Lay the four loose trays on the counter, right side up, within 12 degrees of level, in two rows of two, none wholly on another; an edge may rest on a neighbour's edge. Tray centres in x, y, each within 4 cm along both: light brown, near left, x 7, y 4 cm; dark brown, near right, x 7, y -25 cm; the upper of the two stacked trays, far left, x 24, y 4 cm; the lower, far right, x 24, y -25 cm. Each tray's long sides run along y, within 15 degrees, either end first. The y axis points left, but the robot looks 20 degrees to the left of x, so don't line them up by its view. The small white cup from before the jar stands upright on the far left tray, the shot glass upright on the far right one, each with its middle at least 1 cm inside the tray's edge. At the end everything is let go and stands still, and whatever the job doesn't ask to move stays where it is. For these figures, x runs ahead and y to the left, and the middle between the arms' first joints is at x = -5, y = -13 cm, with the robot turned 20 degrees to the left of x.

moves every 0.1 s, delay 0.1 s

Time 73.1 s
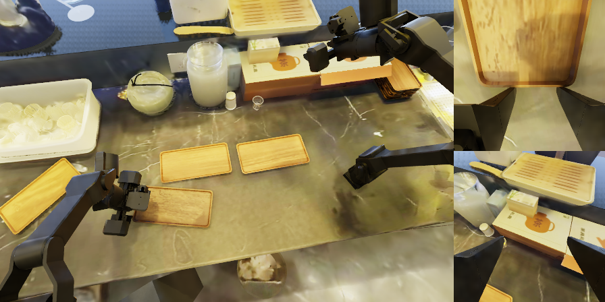C565 R568614384462565566586498551086 L427682283501600499495499400055

L515500497
L513500498500498500500
L513500499
L514501498500499500500
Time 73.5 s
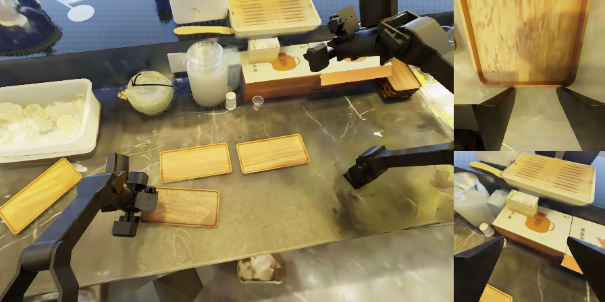C565 R568614384462565566586498551086 L433682282501600499496499400055

L515500498
L515500498500498499500
L515500499
L515500498
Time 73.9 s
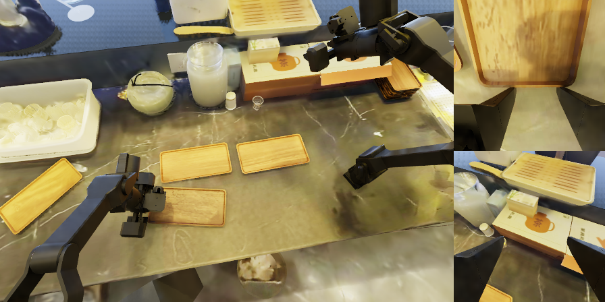C565 R568614384462565566586498551086 L439682282501600499498499400055

L516501498500499500500
L513500499
L513500499500498500500
L513500498
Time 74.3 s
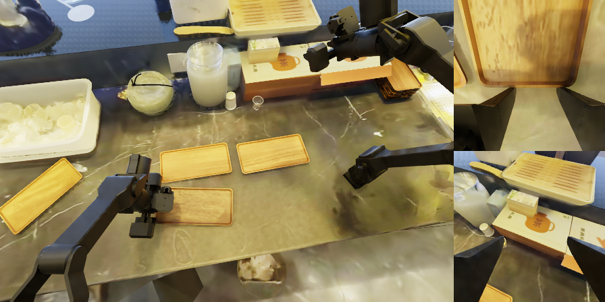C565 R568614384462565566586498551086 L444682281501600500500500400055

L515500499
L515500499500499499500
L515500499500498499500
L515501499
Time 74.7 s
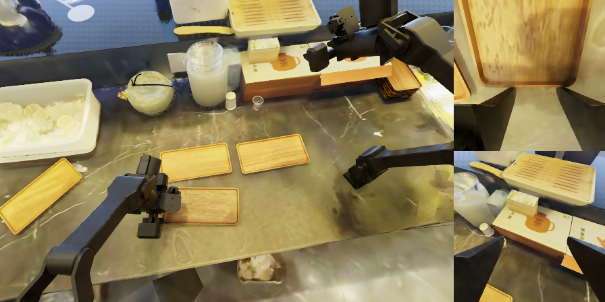C565 R568614384462565566586498551086 L449682281501600500501500400055

L515500499
L515500500500499500500
L510500500
L510500500
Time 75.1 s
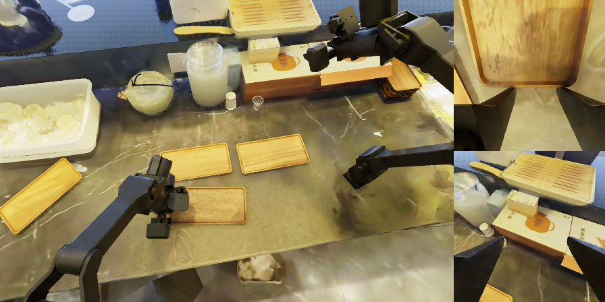C565 R568614384462565566586498551086 L455682281501600500504500400055

L512500500499499500500
L515500499
L515500500500498500500
L515500499
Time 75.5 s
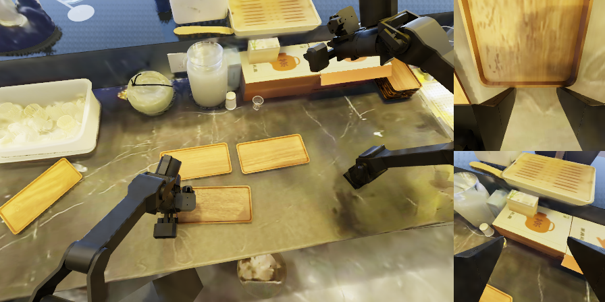C565 R568614384462565566586498551086 L460682281500600499505499400055

L515500500
L515500500500499499500
L514500500
L514500500
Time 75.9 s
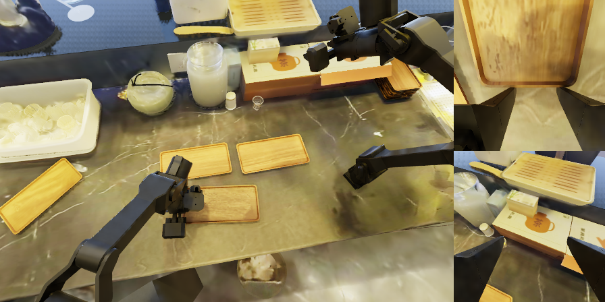C565 R568614384462565566586498551086 L465682281500600500506499400055

L515500500500499500500
L515500500
L515500500500498500500
L514500501
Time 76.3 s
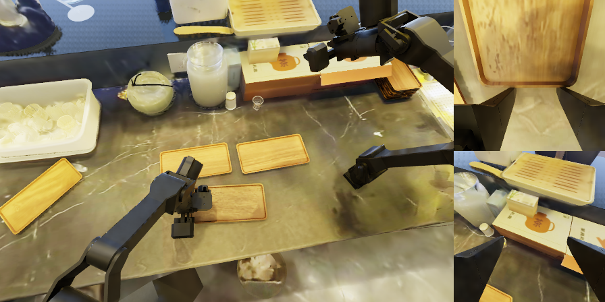C565 R568614384462565566586498551086 L472682281501600500508500400055

L514500501499498500500
L515500500
L512499500
L511500500500499499500
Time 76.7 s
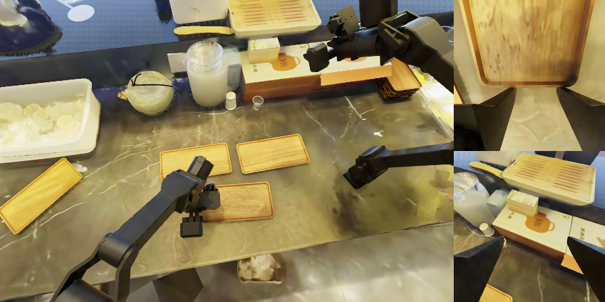C565 R568614384462565566586498551086 L477682281500600499510499400055

L513500501
L515500501
L516499501500499500500
L515499501
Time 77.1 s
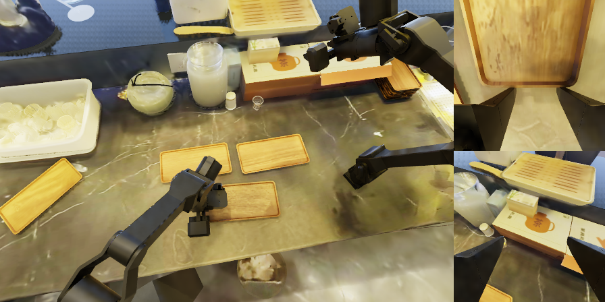C565 R568614384462565566586498551086 L483682282501600499510499401055

L515500501500498500500
L515500501
L513500501
L513499501
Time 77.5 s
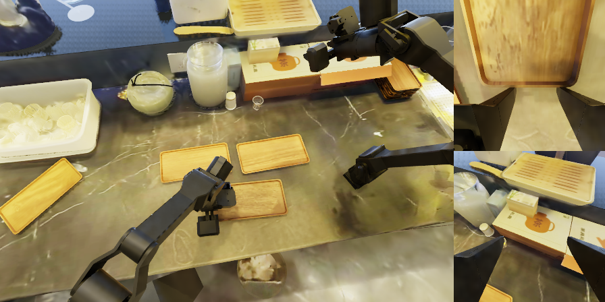C565 R568614384462565566586498551086 L489682282501600500513499401055

L514500501500499500500
L515500501
L515500501500499500500
L515500502499499500500
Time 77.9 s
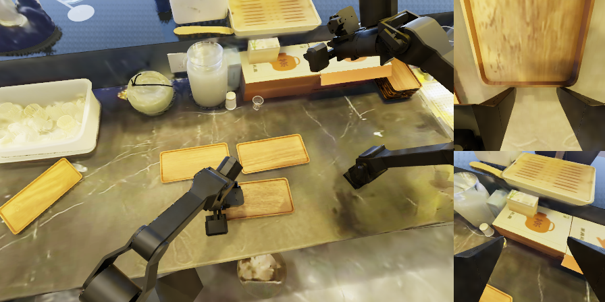C565 R568614384462565566586498551086 L494682283501600500514500401055

L515500502
L515500501500499499500
L511499501
L510500501
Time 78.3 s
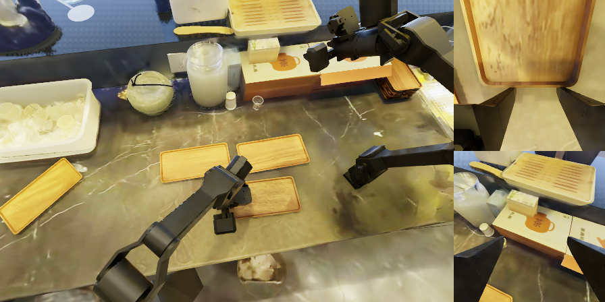C565 R568614384462565566586498551086 L500682284501600500515499401055

L513500501500499500500
L515500501
L515499502
L515499502500499500500
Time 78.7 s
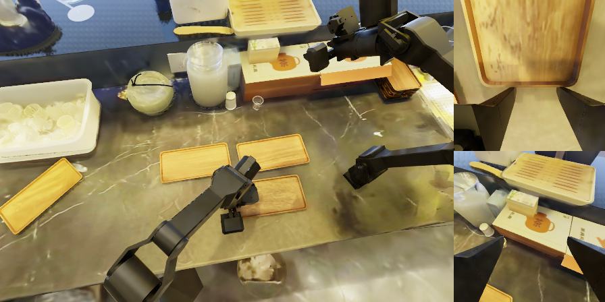C565 R568614384462565566586498551086 L505682284501600500516500401055

L514500502
L515500502
L513500501
L513500501499499500500
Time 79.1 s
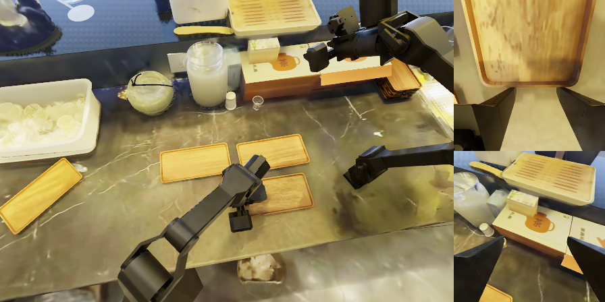C565 R568614384462565566586498551086 L511682285501600500517500401055

L513500501
L513499502
L512500502500499500500
L511500501
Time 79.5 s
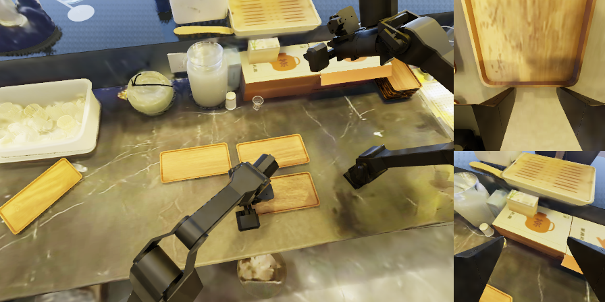C565 R568614384462565566586498551086 L515682286500600499518499402055

L510500501
L509499501
L508500501500499500500
L503494500500499499531
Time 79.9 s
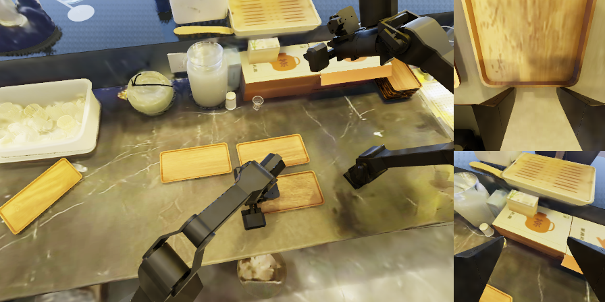C565 R568614384462565566586498551086 L519682287500600499519499402055

L498488499500500500531
L496486499500500500516
L497485499
L497488499
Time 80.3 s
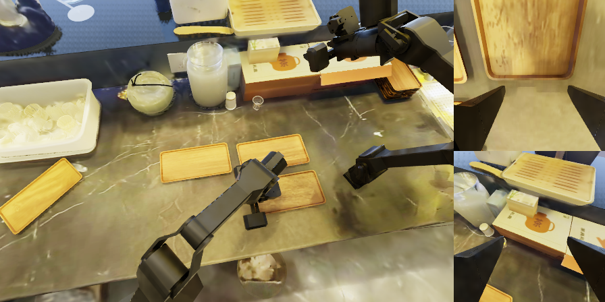C565 R568614384462565566586498551086 L519678287501600499520499402086

L498493500
L499498500
hold
hold
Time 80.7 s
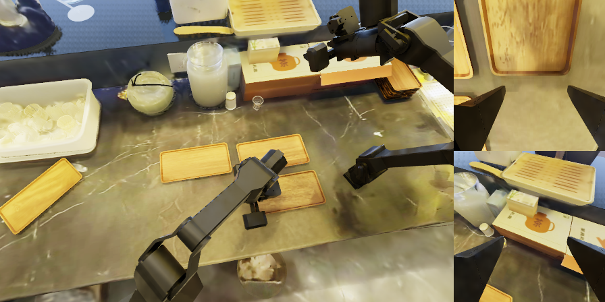C565 R568614384462565566586498551086 L519675287501600500520499402086

L496500502500498500500
L485498509500494500500
L469497517500487500500
L453496524500481500500
L439495527499476500500
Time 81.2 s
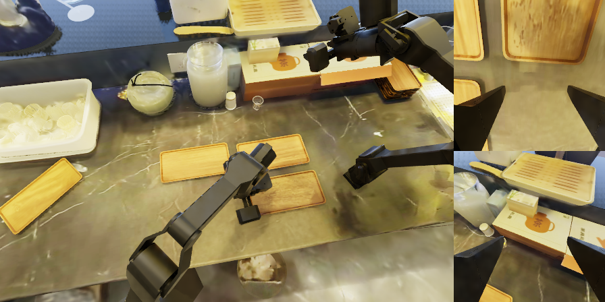C565 R568614384462565566586498551086 L510674292501600500531499405086

L427494527499471500500
L417494523500467500500
L410495516500465500500
L406495507500464500500
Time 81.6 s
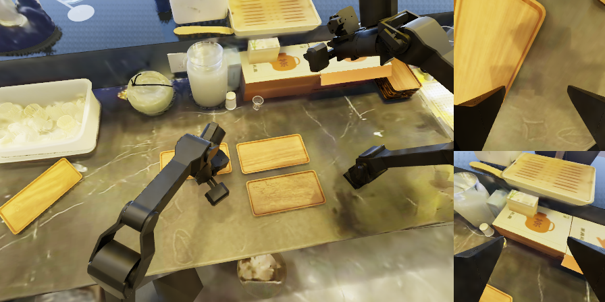C565 R568614384462565566586498551086 L485672301501600500562499422086

L406495498500463500500
L409496489499463499500
L415497482500464499500
L425498475500467499500
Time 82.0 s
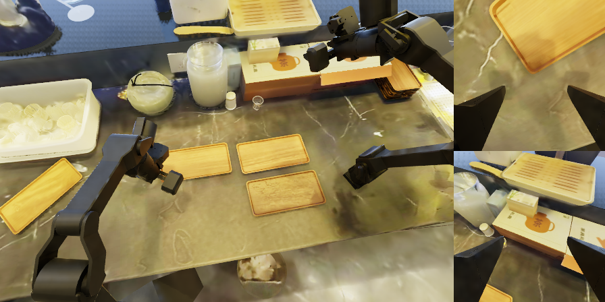C565 R568614384462565566586498551086 L443670300501600500595499469086

L435499471500470500500
L447499471500473500500
L458500474500478500500
L471500479500484500500
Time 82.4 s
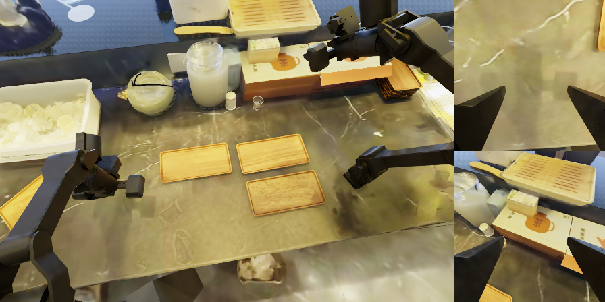C565 R568614384462565566586498551086 L418669290501600501600499509086

L484500487500490500500
L494500495500496500500
hold
hold
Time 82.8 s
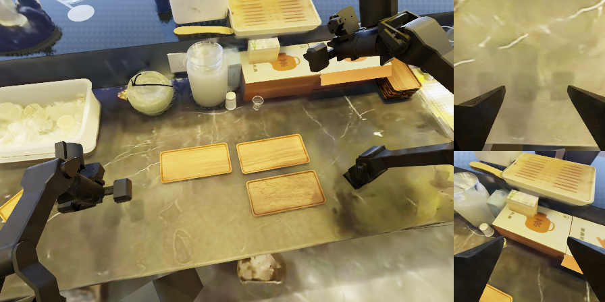C565 R568614384462565566586498551086 L412669285500600501598499521086

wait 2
L493501506502498500500
L472502521506492502500
L443503539512484505500
L414504549518478509500
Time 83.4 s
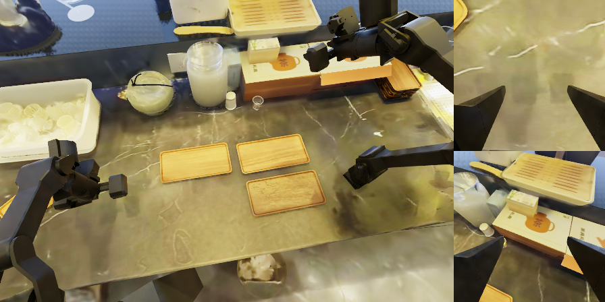C565 R568614384462565566586498551086 L405669291498600506596500528086

L392506546520474511500
L378505535521472512500
L375504520520472512500
L385503506518476512500
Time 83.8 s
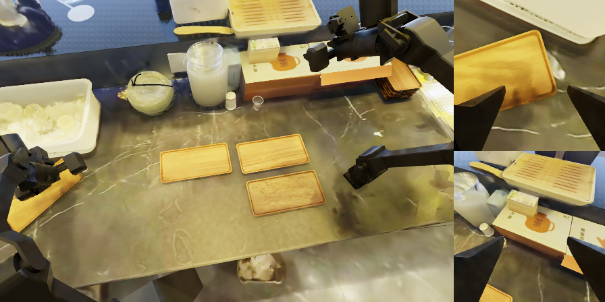C565 R568614384462565566586498551086 L361672307477593528579501561086

L409503496514481510500
L445501494509488507500
L478500498504496503500
L496501500
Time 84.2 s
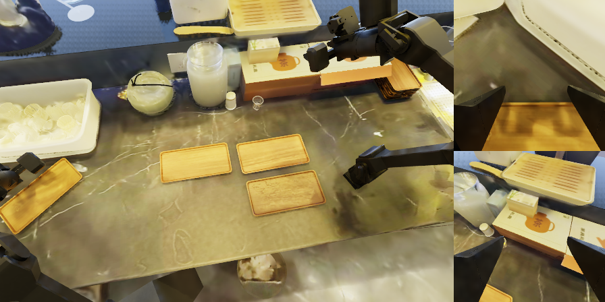C565 R568614384462565566586498551086 L329674306458584535563499578086

hold
hold
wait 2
L502506500
L504512501499500499500
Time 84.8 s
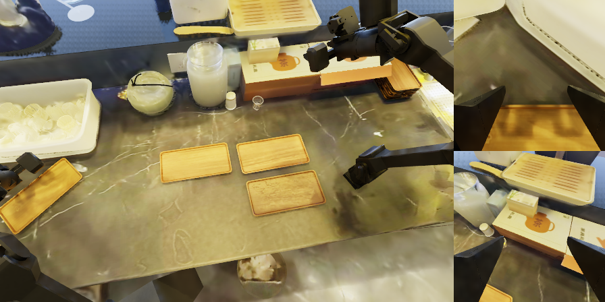C565 R568614384462565566586498551086 L329675306458583536563498578086

L505515501
L505514501499500499500
L503510500
L507505497495501495500
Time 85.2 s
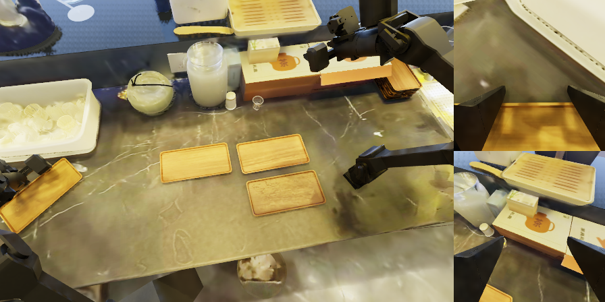C565 R568614384462565566586498551086 L331680307459584535563498577086

L511502493492501490500
L509500494493501492500
L510501497494503493500
L513502500493504493500
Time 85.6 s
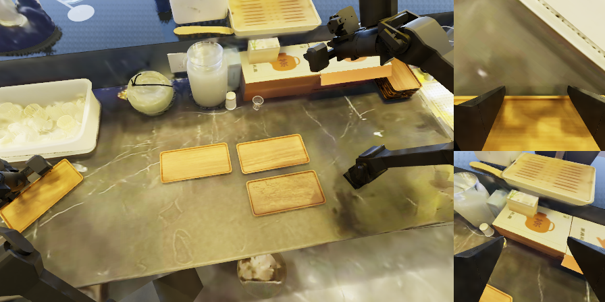C565 R568614384462565566586498551086 L334680305468591528564499577086

L515501500493505492500
L512501499495503494500
L511501499497503496500
L513501499496504497500
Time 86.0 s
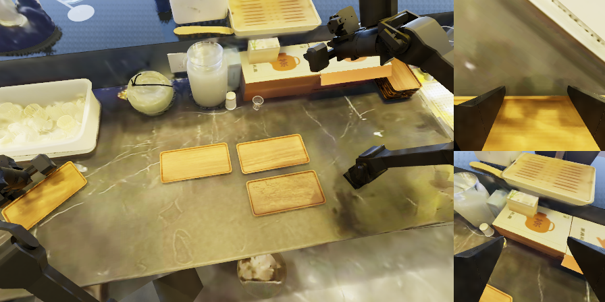C565 R568614384462565566586498551086 L340681305478595522568498573086

L515501498496505497500
L516500498497505497500
L515501497497504497500
L515501498497504497500
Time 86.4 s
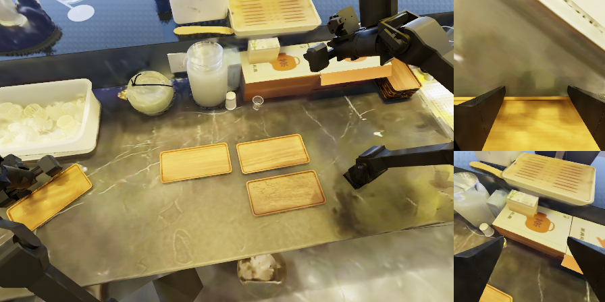C565 R568614384462565566586498551086 L345681304484597519572499569086

L510500499497503498500
L510500499497503498500
L512500497496504498500
L515502496496505497500
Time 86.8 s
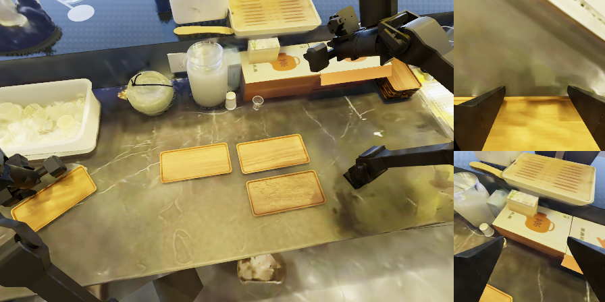C565 R568614384462565566586498551086 L350681303488598515575499566086

L516501497496505496500
L515500496496504496500
L512500497496504497500
L512501497496504498500
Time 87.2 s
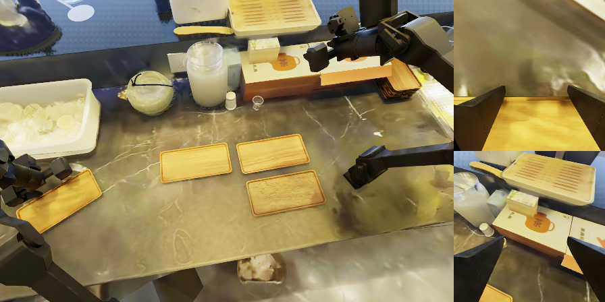C565 R568614384462565566586498551086 L356682301493599510579499561086

L514501496496504498500
L514500495496504498500
L514501495496505497500
L514500495496505497500
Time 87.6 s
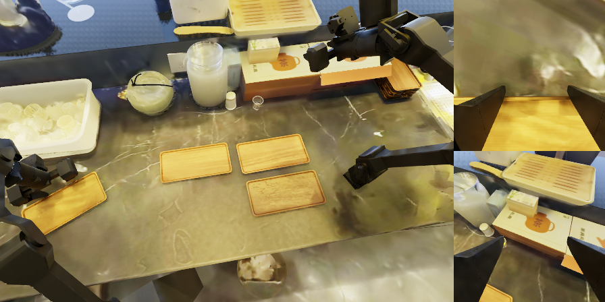C565 R568614384462565566586498551086 L361682300497600505583499556086

L515501495496505497500
L510500496497503499500
L510500496499503500500
L511500495500503500500
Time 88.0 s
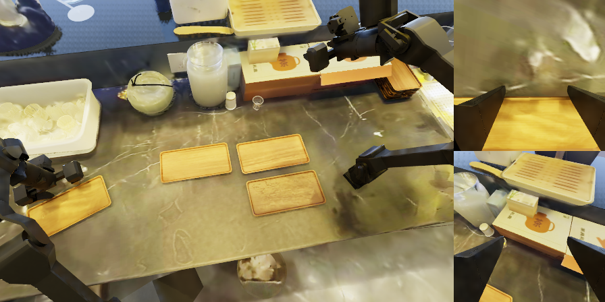C565 R568614384462565566586498551086 L366682298500600501586499551086

L513500494500504500500
L514501494499505500500
L513500494500505500500
L513500493500504500500
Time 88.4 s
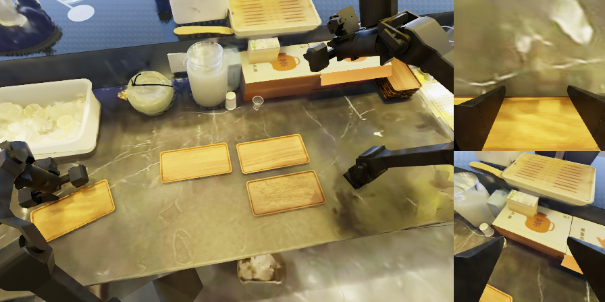C565 R568614384462565566586498551086 L371682296501600501589499547086

L514501494500504500500
L510500495500503500500
L510500495500504500500
L511500493500504500500
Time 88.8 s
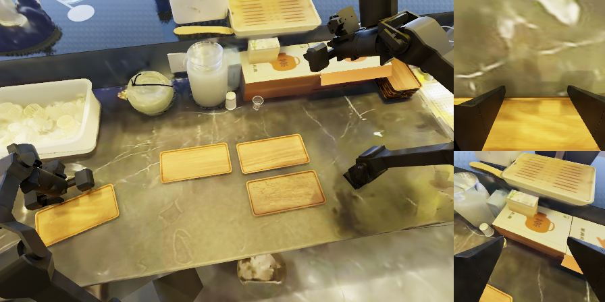C565 R568614384462565566586498551086 L376682294501600500591499542086

L511500492500504501500
L512500492500505500500
L512499492500505500500
L512500492500504500500
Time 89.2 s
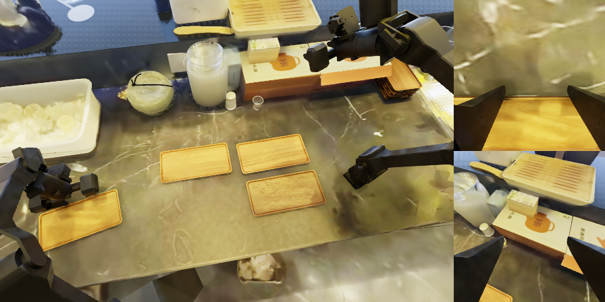C565 R568614384462565566586498551086 L381682290501600501593499536086

L511500493500503500500
L510501494500503500500
L506500496
L505500497500502501500
